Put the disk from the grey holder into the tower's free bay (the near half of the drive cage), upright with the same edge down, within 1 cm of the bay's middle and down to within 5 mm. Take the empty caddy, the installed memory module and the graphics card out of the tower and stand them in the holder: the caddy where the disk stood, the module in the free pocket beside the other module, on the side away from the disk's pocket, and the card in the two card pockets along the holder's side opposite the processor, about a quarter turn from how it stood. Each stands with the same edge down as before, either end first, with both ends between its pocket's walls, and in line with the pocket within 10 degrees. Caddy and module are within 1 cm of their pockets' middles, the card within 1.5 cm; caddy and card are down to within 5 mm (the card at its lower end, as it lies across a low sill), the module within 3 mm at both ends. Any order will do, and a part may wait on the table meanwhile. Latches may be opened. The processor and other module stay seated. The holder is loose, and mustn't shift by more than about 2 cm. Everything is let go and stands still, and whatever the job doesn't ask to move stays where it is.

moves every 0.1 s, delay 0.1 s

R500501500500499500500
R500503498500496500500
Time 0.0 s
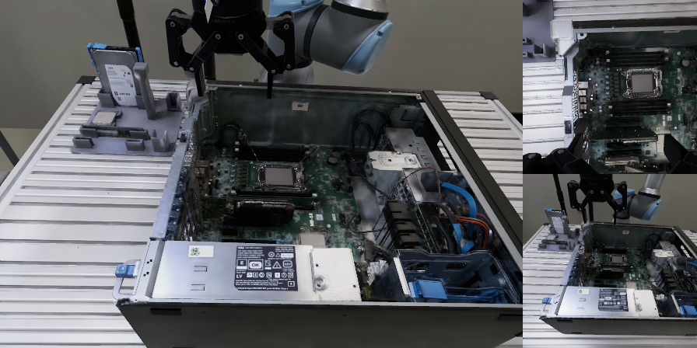C546 R497567345505600506600496492088

R500506496499491500500
R501510493499485500500
R501514492498481499500
R502517490499477499500
R502518490498474499500
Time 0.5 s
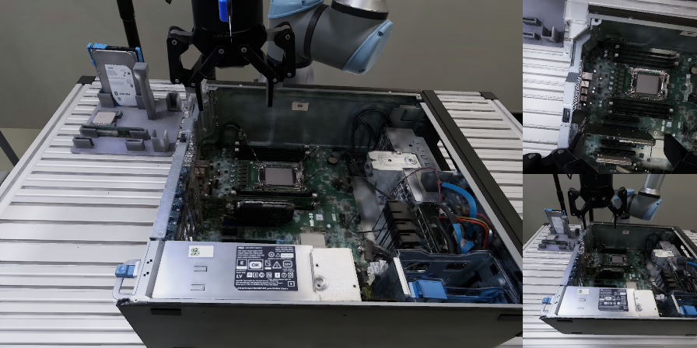C546 R497570343504600506600496508088

R503520488498471500500
R504522488498469499500
R505523487498467499500
R505523488498466499500
R506524489498466500500
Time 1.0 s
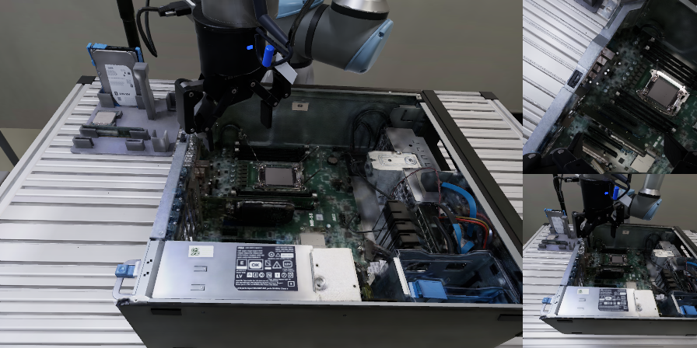C546 R498580337503600504583495556088

R507524489498466500500
R508523490498466500500
R508522491498467500500
R508521492498469500500
R507519493498472501500
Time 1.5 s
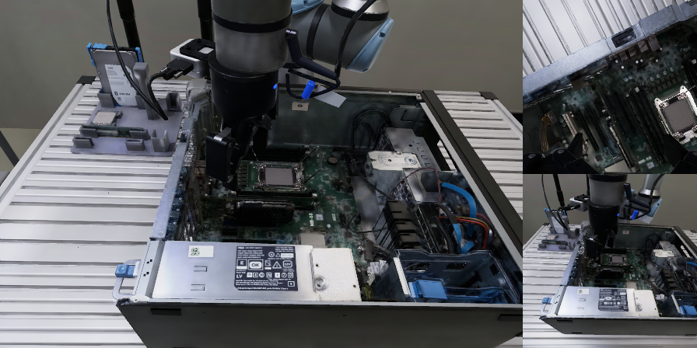C546 R501590332501600502543498590088

R507517494499475501500
R507515495499478501500
R506512496499482500500
R504509497499486500500
R503505498500492500500
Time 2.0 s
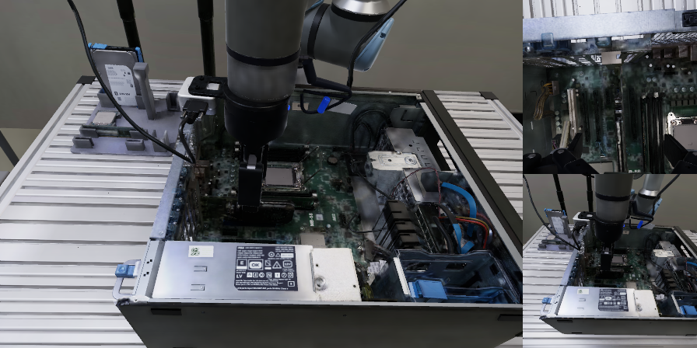C546 R504597330500600500508500600088

R502503499500496500500
hold
hold
hold
hold
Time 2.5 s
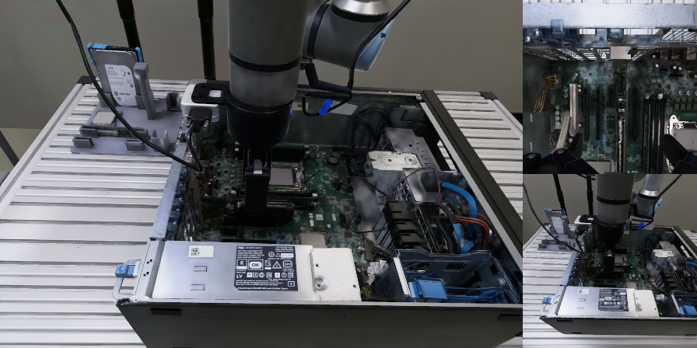C546 R504598330500600500503500600088

R500502501500500500460
R501503501500500500460
R501506501500500500460
R500507500500500500460
R500509500501500500473
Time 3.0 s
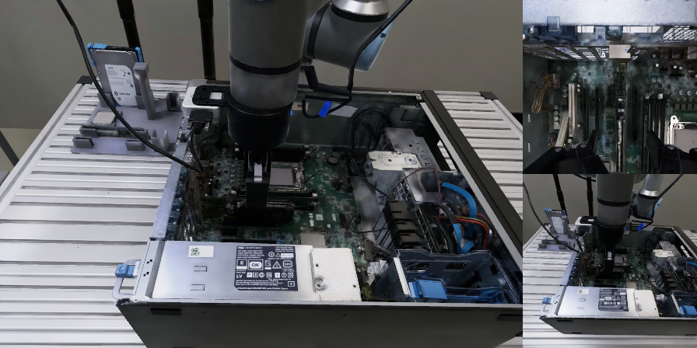C546 R505599330500600500503500600052

R500508500501500500484
R500507500
R500505500
R500505500
R500505500
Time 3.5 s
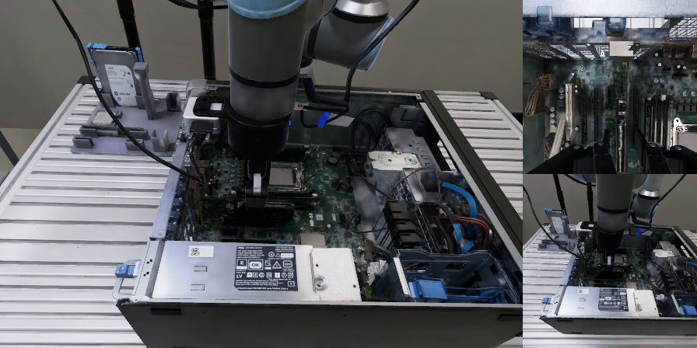C546 R504602330500600501503499600031

R500505500
R500505500
R500504500
R500503500
R501503501
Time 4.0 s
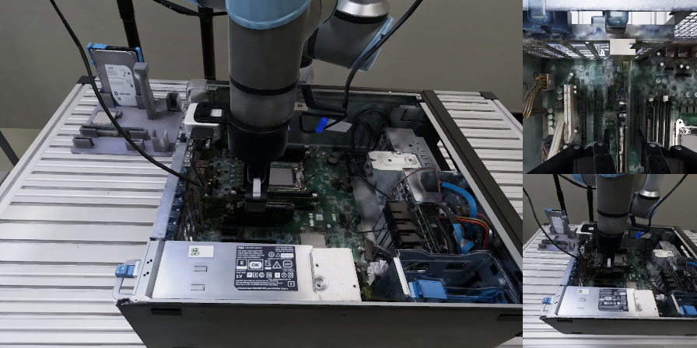C546 R504604330500600501503499600031

R501503501
R500503500
R500503500
R500503500
R500503500
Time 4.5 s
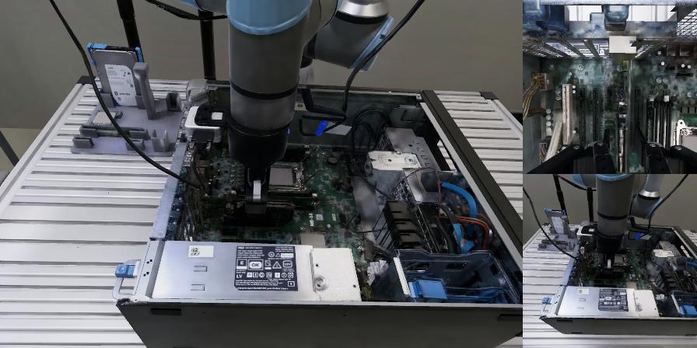C546 R505606330500600501503499600031

R500503500
R500503500
R500503500
R500502500
R500501500500500500470
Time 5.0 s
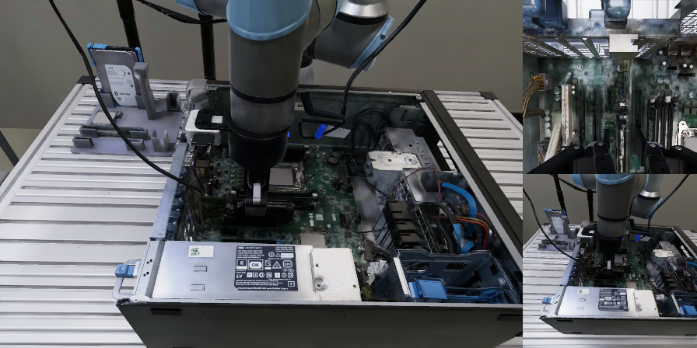C546 R505607330500600501503499600031

R500501500500500500470
R500500500500500500471
R500500500500500500485
R500500500500500500487
R500500500500500500487
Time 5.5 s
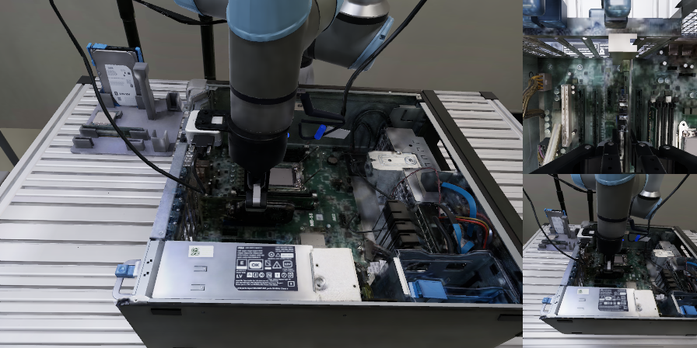C546 R505607330500600501503499600013

R500499500500500500487
R500498500
R500497500
R500497500
R500496500
R500495499
R500495499
R499495499
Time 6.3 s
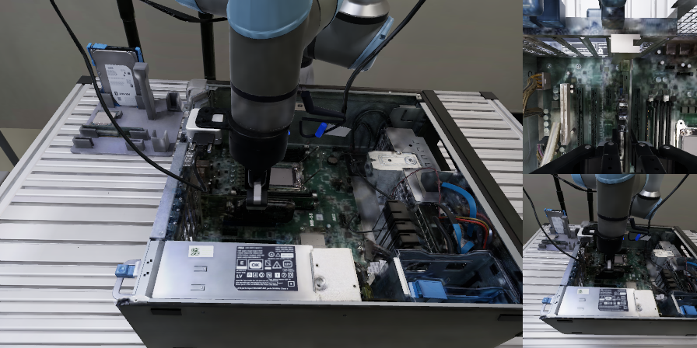C546 R505606330500600501503499600013

R499495499
R499495499
R499496499
R499496499
R499495499
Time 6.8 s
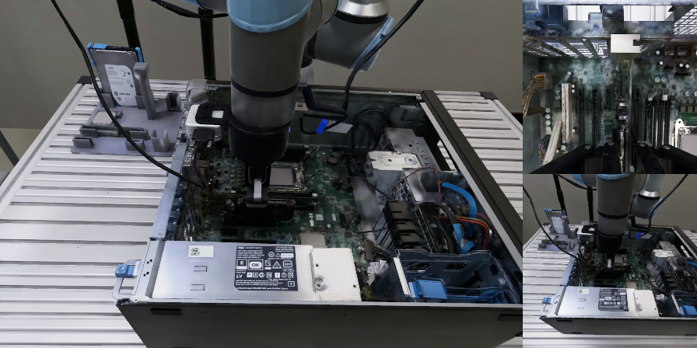C546 R505605330500600501503499600013

R499495499
R499495499
R499496499
R499493499
R499491499
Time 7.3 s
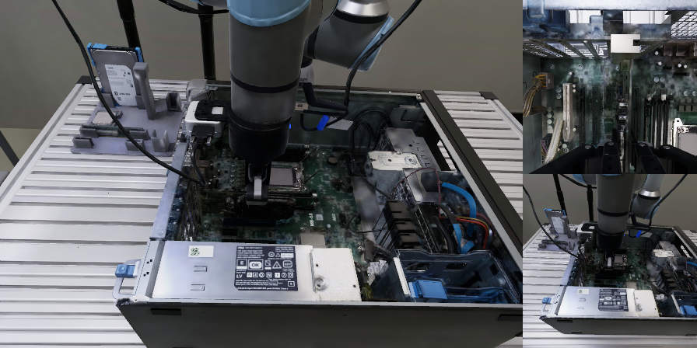C546 R505604330500600501503499600013

R503488499
R506487499
R509485499
R509484499
R508486499
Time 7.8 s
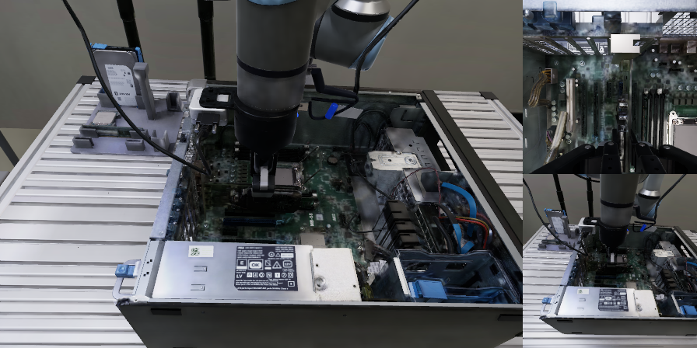C546 R507599330500600501503499600013

R505491499
R502496499
R500498499
R500498499
hold
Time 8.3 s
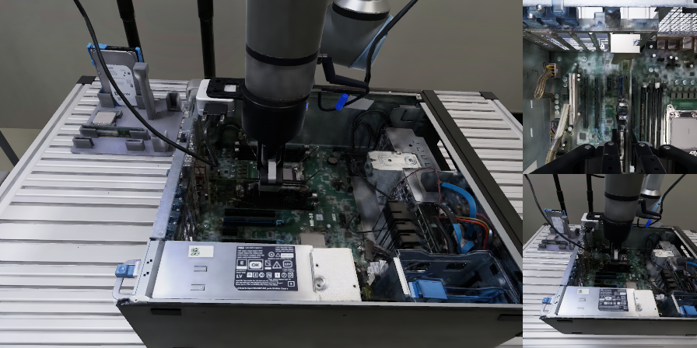C546 R509596330500600501503499600013

hold
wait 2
R499492499
R498472500
R497444502
R499423508
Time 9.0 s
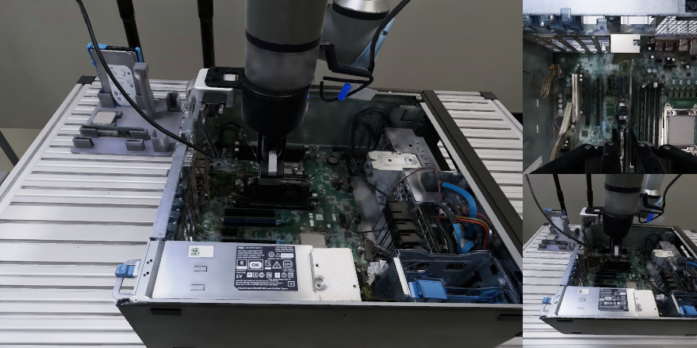C546 R508590330500600501503499600013

R501416514
R504425518
R504448515
R502476508
R500495502
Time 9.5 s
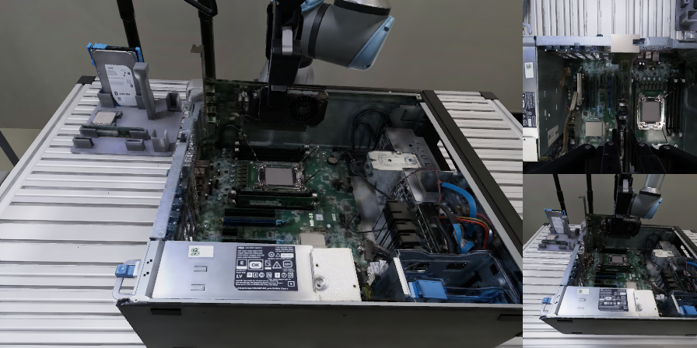C546 R510559336500600501503499600013

hold
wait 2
R495501502500502500490
R482501508500509500490
R465502517500519500490
R448503528501528500490
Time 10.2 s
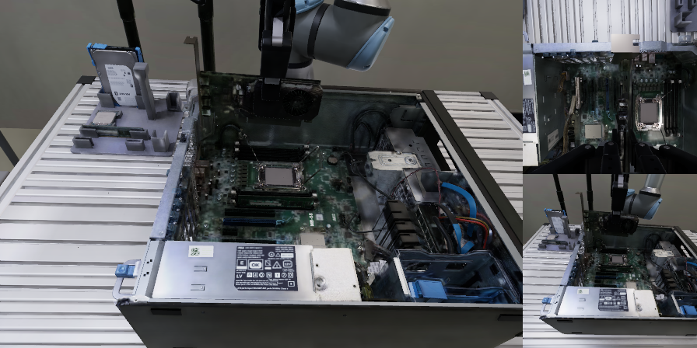C546 R506558337500600500509500600013

R438504539502536500490
R431504550502542501490
R431505559502546501490
R434506567502548501490
R441506572502549500490
